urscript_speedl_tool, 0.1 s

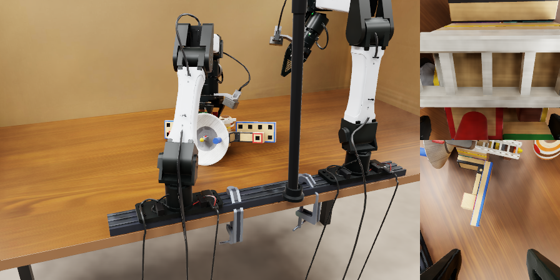R 233 273 1148, -51 85 -15, 16 26 95, 50. L -6 430 1119, -1 96 -27, -36 -25 -90, 87. Camera 517, 0 40 92, 100 1 0

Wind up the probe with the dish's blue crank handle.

speedl(in_tool([0.000, 0.000, 0.000, 0.00, 0.00, 0.00]), a=5) # right
rq_move(121) # right
speedl(in_tool([0.000, 0.001, 0.006, -0.03, 0.01, 0.00]), a=5) # left
rq_move(24) # left
